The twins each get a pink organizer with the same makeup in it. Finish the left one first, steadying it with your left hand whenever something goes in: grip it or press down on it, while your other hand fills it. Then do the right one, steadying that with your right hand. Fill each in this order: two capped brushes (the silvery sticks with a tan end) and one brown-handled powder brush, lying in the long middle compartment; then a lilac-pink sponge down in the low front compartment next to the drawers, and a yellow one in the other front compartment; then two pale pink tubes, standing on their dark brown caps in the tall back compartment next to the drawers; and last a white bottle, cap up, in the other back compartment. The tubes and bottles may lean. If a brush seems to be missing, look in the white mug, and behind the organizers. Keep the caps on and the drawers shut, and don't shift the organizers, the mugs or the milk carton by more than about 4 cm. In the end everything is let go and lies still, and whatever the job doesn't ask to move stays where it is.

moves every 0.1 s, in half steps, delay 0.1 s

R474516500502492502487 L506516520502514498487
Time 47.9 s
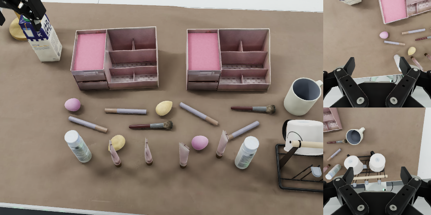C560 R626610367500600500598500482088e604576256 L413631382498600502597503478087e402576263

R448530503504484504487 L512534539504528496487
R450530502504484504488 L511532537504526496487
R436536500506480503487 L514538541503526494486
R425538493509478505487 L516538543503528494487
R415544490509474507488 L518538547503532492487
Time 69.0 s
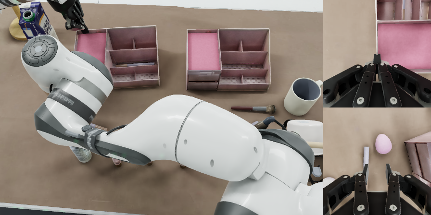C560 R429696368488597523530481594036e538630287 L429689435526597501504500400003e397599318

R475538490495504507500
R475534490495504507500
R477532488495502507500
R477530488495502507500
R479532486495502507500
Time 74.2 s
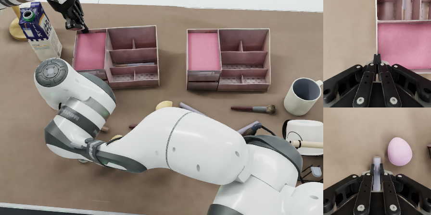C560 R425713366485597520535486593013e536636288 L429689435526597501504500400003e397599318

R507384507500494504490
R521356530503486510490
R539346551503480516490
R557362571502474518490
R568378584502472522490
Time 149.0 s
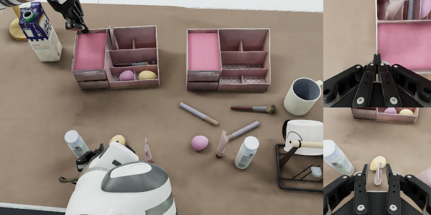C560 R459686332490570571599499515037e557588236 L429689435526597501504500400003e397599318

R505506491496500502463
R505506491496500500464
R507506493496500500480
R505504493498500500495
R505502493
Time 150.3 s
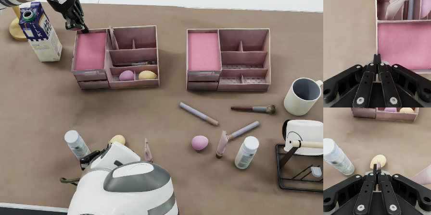C560 R459686331489570570599500515003e558587236 L429689435526597501504500400003e397599318

R501434516500490498497
R499402538502484498497
R503390576502478498497
R502386608504474498497
R499402623506474499497
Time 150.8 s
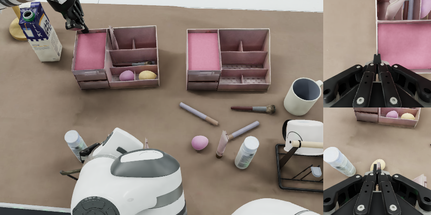C560 R460677334485572567598501521003e564584240 L429689435526597501504500400003e397599318

R493420625506476499497
R490438615506478499497
R484452608508480497497
R479460606508480497497
R478464610510480497497
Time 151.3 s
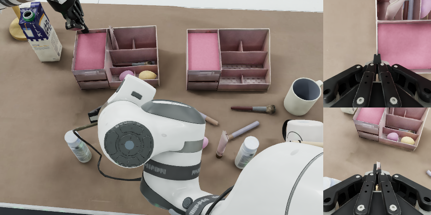C560 R463667355473573563593503536003e567582250 L429689435526597501504500400003e397599318

R478472616510482497497
R481480622512482495497
R479488624512482495497
R477494627512482495497
R477498627510482495497
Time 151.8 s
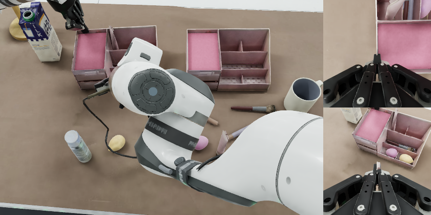C560 R464662371466572560589504546003e566584258 L429689435526597501504500400003e397599318

R477502629510482495497
R477506629508482495497
R479508628508482495497
R479512628506482495497
R479516628504482498497
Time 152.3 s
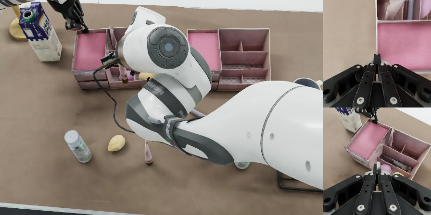C560 R464660389459571557583502556003e563589269 L429689435526597501504500400003e397599318

R479520628504482498497
R481522628502482496497
R482524630500482496497
R481524626500484498497
R483526620500484500497
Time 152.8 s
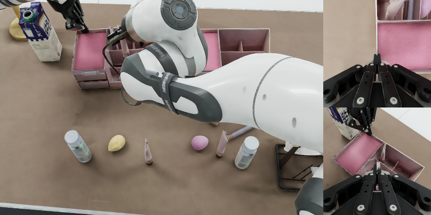C560 R464660407454571554576500565003e562596282 L429689435526597501504500400003e397599318

R483526602498488500497
R484530590498488500497
R485532578498490500497
R488532567498490502497
R491532561498492502497
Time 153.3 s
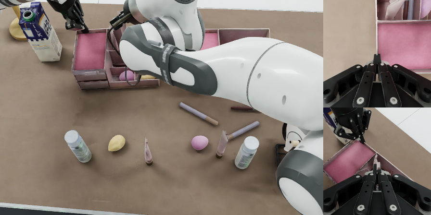C560 R463661420451571551571499570003e561605293 L429689435526597501504500400003e397599318

R495530555498492502497
R496528551498494500497
R498528548498494500497
R498528548498494500497
R498530548498494502497
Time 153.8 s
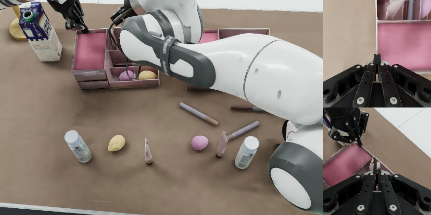C560 R462662425450571549569499572003e561610297 L429689435526597501504500400003e397599318

R500530542
R501530536
R503528530
R502526526
R502524526
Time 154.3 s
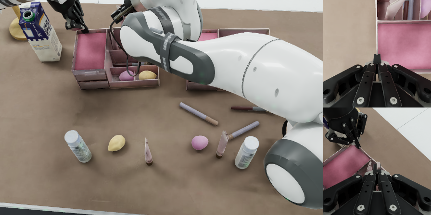C560 R461662427449570549568498573003e560613299 L429689435526597501504500400003e397599318

R502524526
R502520526
R500510522
R495498514
R494490505
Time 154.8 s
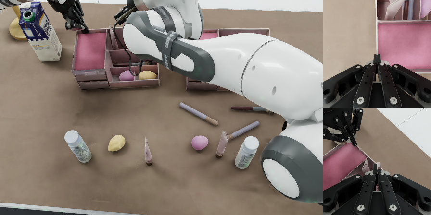C560 R463667430448571547567500574003e560617302 L429689435526597501504500400003e397599318

R494486499
R497490494
R501496494
R503500494
R503502494
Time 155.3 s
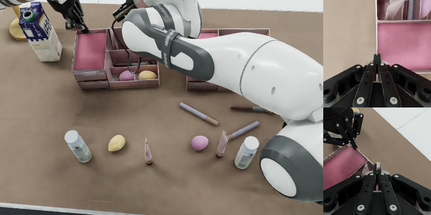C560 R461665431447570548567500574003e560618303 L429689435526597501504500400003e397599318

R503502494
R503502494
R504502496
R506502495
R506502495
R506502495
R506500497
R504498498
R502496500
hold
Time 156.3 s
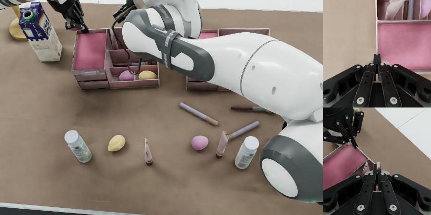C560 R462666430448571547567500574003e560618302 L429689435526597501504500400003e397599318

hold
hold
hold
R496526504
R495550509
R495578509
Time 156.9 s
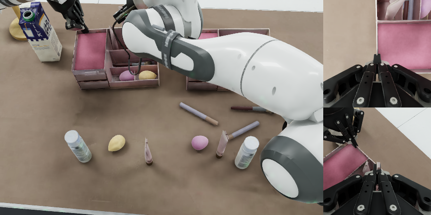C560 R462667430448571547567500574003e560617302 L429689435526597501504500400003e397599318

R493594511
R491582511
R491570509
R489556509
R489538507
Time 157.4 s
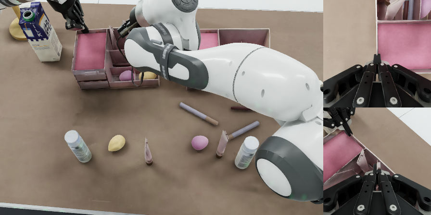C560 R463681430449572547568499574003e559621303 L429689435526597501504500400003e397599318

R489528507
R491516507
R491508507
R491504509
R491502509
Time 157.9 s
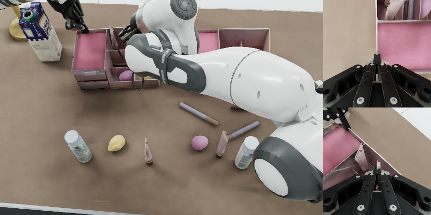C560 R463685430449572548568499574003e559622304 L429689435526597501504500400003e397599318

R491504509500498504523
R493504509500498504523
R495502510500500502522
R495500510500500502510
R495498509
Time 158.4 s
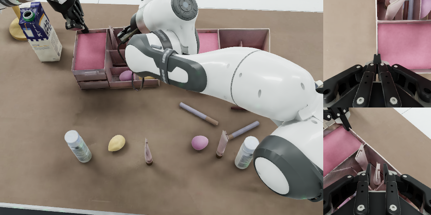C560 R462686430448571547567500574026e559623305 L429689435526597501504500400003e397599318

R494498505
hold
hold
hold
R502502496
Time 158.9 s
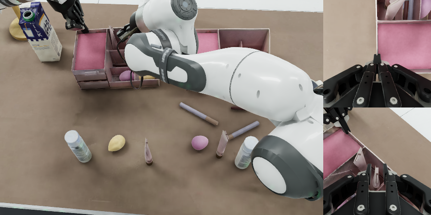C560 R461685432447570548567500574025e559625305 L429689435526597501504500400003e397599318

R502502496
R502484496
R502466498
R502430498
R504402496
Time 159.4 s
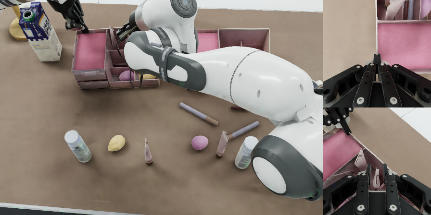C560 R461683432447570547567501574025e559624305 L429689435526597501504500400003e397599318

R502378482500504498500
R503366468500506496500
R499394442500510496509
R493428420497512494509
R494462406497512494508
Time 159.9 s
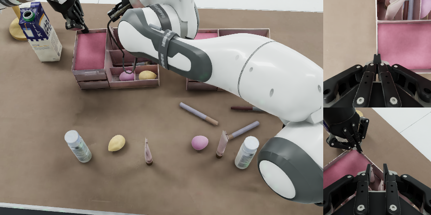C560 R457661428445569548567501575030e559617301 L429689435526597501504500400003e397599318

R499490398497512492509
R505500395499514494509
R511502397499514494508
R513506394500514496509
R515506394500514496509
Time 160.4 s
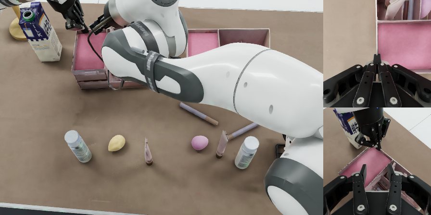C560 R450658412448570549569501572044e557607291 L429689435526597501504500400003e397599318

R517508396500514496508
R517510396500514498509
R517512396500514498509
R515512398500512500508
R515514398500512500500
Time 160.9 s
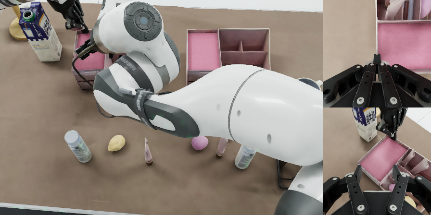C560 R445660394451571551572500569061e556599280 L429689435526597501504500400003e397599318

R515514398500512500500
R515514400500512500500
R515512400500512502500
R513512400500512502500
R513514402500512504500
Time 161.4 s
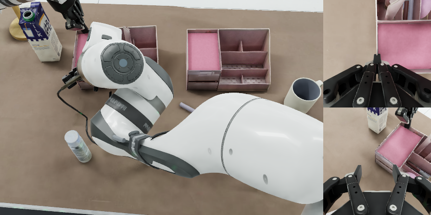C560 R440664376455572553575499566061e554595269 L429689435526597501504500400003e397599318

R514514404500510504500
R514516404498510504500
R514516406498510504500
R512516407498510504500
R512518411498510504500
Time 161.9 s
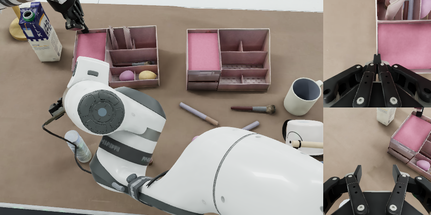C560 R435667358457571556578498562061e553592259 L429689435526597501504500400003e397599318

R515516418496510504500
R521514438496508504500e526478474
R524514452496508502500
R529514465496508502500
R529512469496508502500
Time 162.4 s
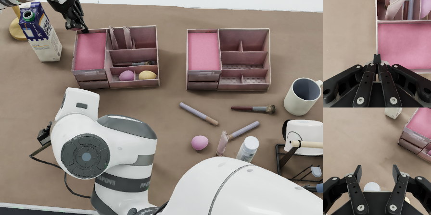C560 R431671344458570558580498560061e552592252 L429689435526597501504500400003e397599318

R530510471496506502500
R530510475496506502500
R528510479496506502500
R528508481498506502500
R529508483498506502500
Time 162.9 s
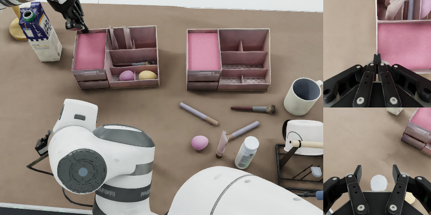C560 R430673340459570558580499559061e552592249 L429689435526597501504500400003e397599318

R527510484498508502500
R527508488496506502500
R528506494498506500500
R528504499498506500500
R528504503498506502500
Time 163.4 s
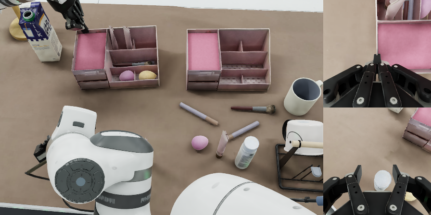C560 R430674337459571558581499559061e552592248 L429689435526597501504500400003e397599318

R528502503498506502500
R526502504498506502500
R524502500
R518498494
R511496493
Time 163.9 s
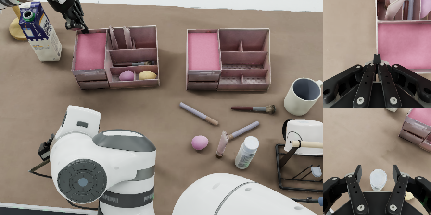C560 R433675338461570559583498556061e552591248 L429689435526597501504500400003e397599318

R505494493
R502494496
hold
hold
R496502500
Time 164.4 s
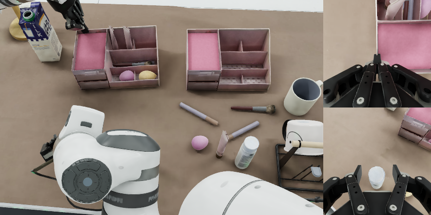C560 R434674337460571558583500556061e554590248 L429689435526597501504500400003e397599318

R496502500
R496502500
R496502500
R496502500
R498502502
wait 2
R498530502
R498558502
R496584504
R497598506
R495582512
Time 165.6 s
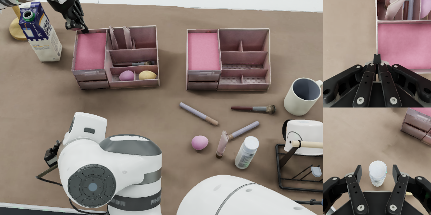C560 R434681336460571557582500557061e552592247 L429689435526597501504500400003e397599318

R493560515
R493528517
R495506516
R495494516
R495492516
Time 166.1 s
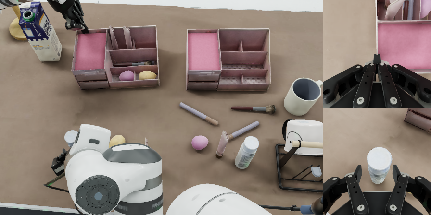C560 R434691335460572557582499558061e546596246 L429689435526597501504500400003e397599318

R495492514502502502460
R493494513502502502460
R493494511502502502460
R493496509502502502460
R493498509502500502462
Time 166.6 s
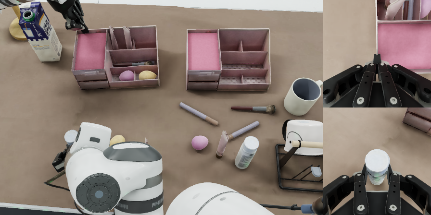C560 R435691336460571558582500557039e546596246 L429689435526597501504500400003e397599318

R495498507502500500462
R494500505502500500462
R496500502
hold
hold
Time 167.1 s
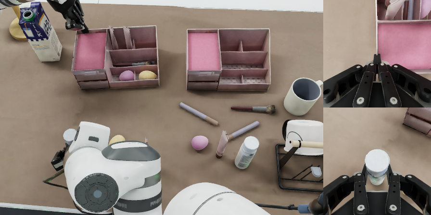C560 R434691337460571558582500557038e545597247 L429689435526597501504500400003e397599318

hold
R504480504
R507464509
R517454533498504500490
R533450553498506498490
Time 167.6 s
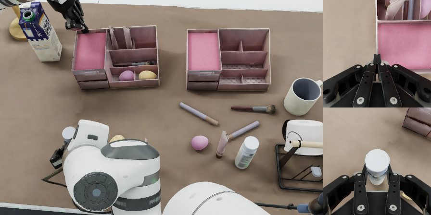C560 R433689339460570559583500556038e545597247 L429689435526597501504500400003e397599318

R542452561496506498490
R546456564496504496490
R546462562494504497490
R546466562494506497490
R536474539494504497490
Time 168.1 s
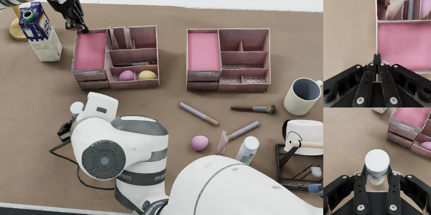C560 R439681354462568562585499552038e548595253 L429689435526597501504500400003e397599318

R534476539494504497490
R534478543492504497490
R539476555492504497490
R532478541492504497490
R534476545492504499490
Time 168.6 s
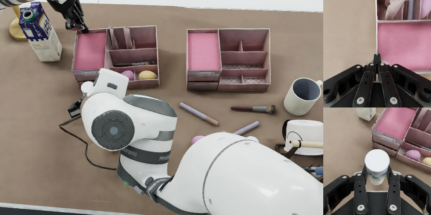C560 R445677367465568564587499548038e550595258 L429689435526597501504500400003e397599318

R534476547492504499490
R537476555492504497490
R532480539494502497490
R530480543494504499490
R530480547492504499490
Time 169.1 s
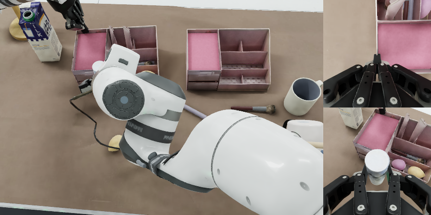C560 R452673380468568566589499545038e552595264 L429689435526597501504500400003e397599318

R533480557492504499490
R524484544494502499490
R525484550494502499490
R525488554494504497490
R526488564494504497490
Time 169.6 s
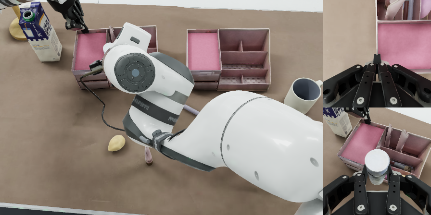C560 R459669392471569566591500541038e553596270 L429689435526597501504500400003e397599318

R517492551494502499490
R517492555494502499490
R517492559494504499490
R522488568494504499490
R513490553
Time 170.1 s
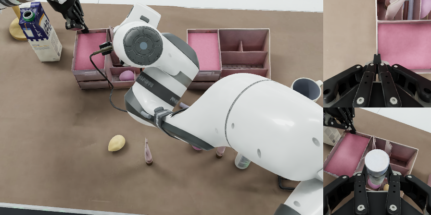C560 R466666406475569567593499536038e554598276 L429689435526597501504500400003e397599318

R513490557496502500490
R515492559494502501490
R515490561494502499490
R511492553494502499490
R506492546
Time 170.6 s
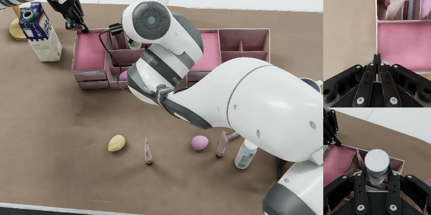C560 R472663418477569569595499532038e555602282 L429689435526597501504500400003e397599318

R501496534
R498498526494498501490
R496498520494498501490
R495498516494498501490
R493500511494496501490
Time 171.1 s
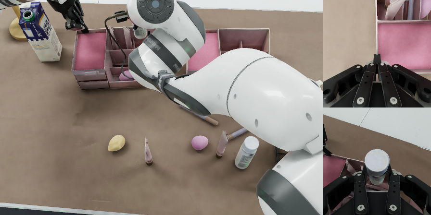C560 R475661426480569570596498529038e555605287 L429689435526597501504500400003e397599318

R493500509494496501490
R493500509492496501490
R493500509492496501490
R490500505492496501490
R488502499494496501490
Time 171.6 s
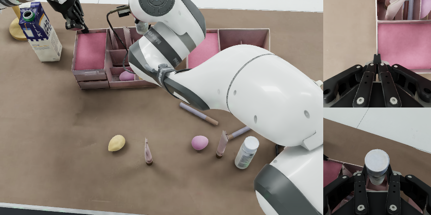C560 R477660430481569570596498528038e555607289 L429689435526597501504500400003e397599318

R485504493494494501490
R485506489494494501490
R487506489494494501490
R487504489494494503490
R489504491494496501490
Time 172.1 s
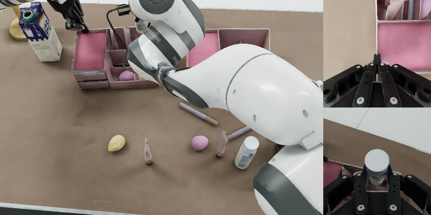C560 R476660431480569569596499529038e554608290 L429689435526597501504500400003e397599318

R493502495
hold
hold
hold
hold
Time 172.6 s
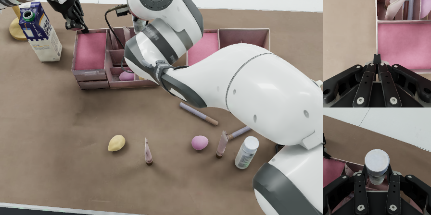C560 R475661430479571567595500530038e554608290 L429689435526597501504500400003e397599318

hold
hold
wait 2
R498520504
R497542508
R497566514
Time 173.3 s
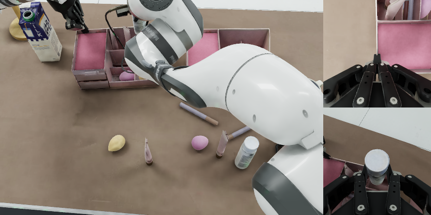C560 R475662430479571567595499530038e554609290 L429689435526597501504500400003e397599318

R496578522
R496582520
R495580516
R495578509
R494574503
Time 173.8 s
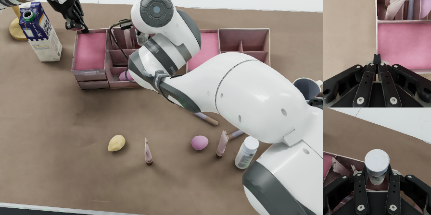C560 R475677432480572566595498531038e552615293 L429689435526597501504500400003e397599318

R496562500503500506490
R498552498503500506490
R502534498503502506490
R504522496
R506508495
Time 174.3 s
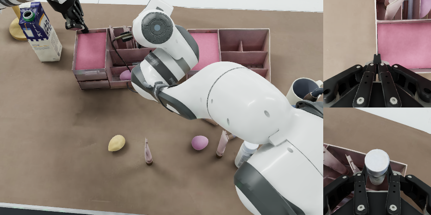C560 R474689433479572566595498532038e550620295 L429689435526597501504500400003e397599318

R506502495
R506498495
R506498495
R506498495502502504514
R506498495502502504512
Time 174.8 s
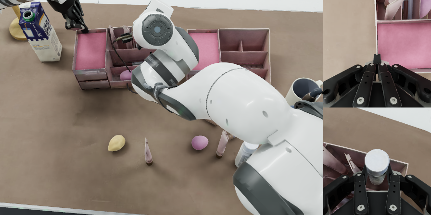C560 R474690433479572566595499532038e550621296 L429689435526597501504500400003e397599318

R506498495502502504512
R508498495500502502506
R507502491
R505502491
R503498492
